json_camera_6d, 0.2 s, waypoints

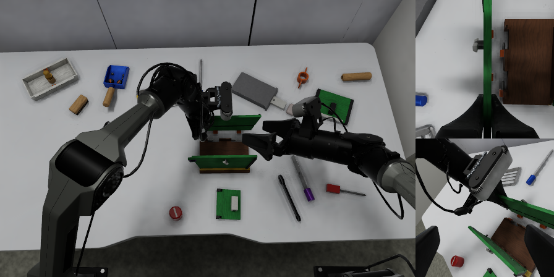R 111 -14 729, -84 -22 50, 55 -30 78, 93. L -5 -41 872, 26 37 89, 1 92 -39, 6. Camera 853, -1 -40 -92
{"right": {"position": [0.111, -0.014, 0.729], "rotation": [0.024, -0.930, -0.368, 0.548, -0.295, 0.782], "gripper": 0.093}, "left": {"position": [-0.005, -0.041, 0.872], "rotation": [0.964, -0.115, -0.238, 0.015, 0.922, -0.386], "gripper": 0.006}}

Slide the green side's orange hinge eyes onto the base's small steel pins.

{"right": {"position": [0.111, -0.014, 0.728], "rotation": [0.024, -0.929, -0.368, 0.548, -0.296, 0.783], "gripper": 0.093}, "left": {"position": [-0.004, -0.036, 0.873], "rotation": [0.965, -0.108, -0.239, 0.003, 0.916, -0.401], "gripper": 0.000}}
